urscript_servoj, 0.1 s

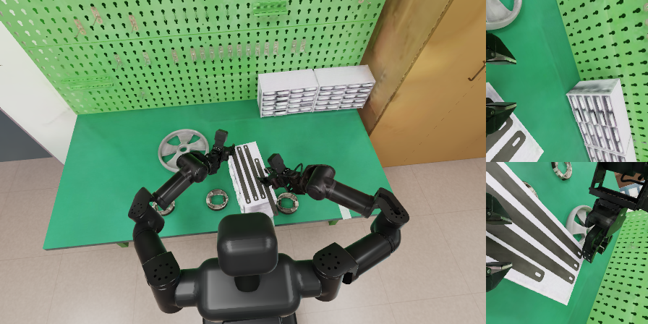R joints -67 -64 77 -122 -87 35 -14, 483 -102 258, 55 56 -62, 71 -71 -2, 47. L joints -63 30 -68 -83 78 36 30, 668 51 246, 79 -31 -53, -40 -92 -6, 45. Camera -119 5 1371, 52 -2 -85, -6 -100 -2
servoj([-1.1615, -1.1109, 1.3374, -2.1235, -1.5154, 0.6109, -0.2523]) # right
rq_move(144) # right
servoj([-1.1060, 0.5291, -1.1819, -1.4573, 1.3682, 0.6310, 0.5192]) # left
rq_move(147) # left

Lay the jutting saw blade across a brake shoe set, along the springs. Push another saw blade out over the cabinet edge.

servoj([-1.0581, -1.2123, 1.3076, -2.2953, -1.5538, 0.5299, -0.4385]) # right
rq_move(146) # right
servoj([-1.1490, 0.5377, -1.1922, -1.4376, 1.3690, 0.6741, 0.4179]) # left
